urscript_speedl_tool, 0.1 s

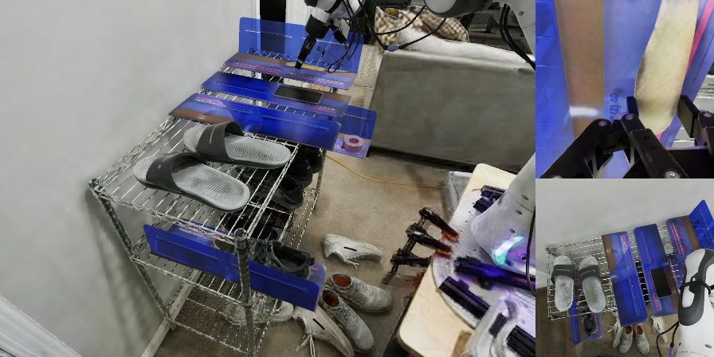R 117 457 1092, -35 93 11, -28 1 -96, 40. Camera 641, 0 69 72, 100 0 0

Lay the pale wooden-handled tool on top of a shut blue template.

speedl(in_tool([-0.024, 0.155, -0.016, 0.00, 0.00, 0.00]), a=5)
rq_move(255)
